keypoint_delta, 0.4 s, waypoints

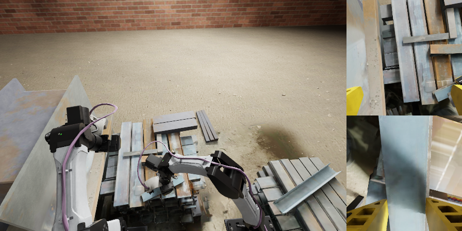R -58 838 306, -15 99 -8, -45 1 89, 39. L -287 540 366, -3 87 49, 100 1 5, 94. Camera 858, -1 71 70, 100 1 0

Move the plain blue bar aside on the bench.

R500497500483501535518501466 L500500500
